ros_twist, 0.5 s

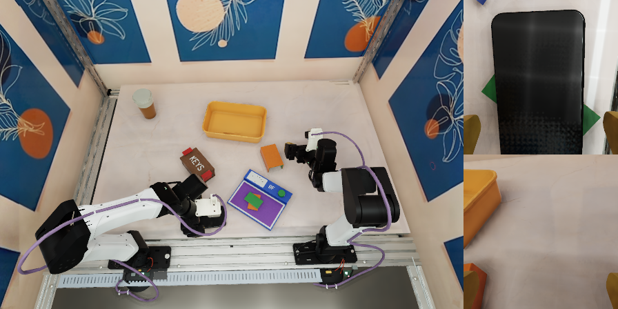R 385 -273 74, 87 19 -45, 14 -98 -15, 93. L 124 106 42, 6 -31 -95, -99 -11 -3, 92. Camera -172 -12 961, 51 0 -86, -2 -100 -2

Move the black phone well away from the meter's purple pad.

right_twist: {linear: {x: 0.000, y: 0.000, z: 0.000}, angular: {x: 0.00, y: 0.00, z: 0.00}}
right_gripper: {position: 0.093}
left_twist: {linear: {x: 0.000, y: 0.001, z: -0.001}, angular: {x: 0.01, y: 0.00, z: 0.00}}
left_gripper: {position: 0.093}
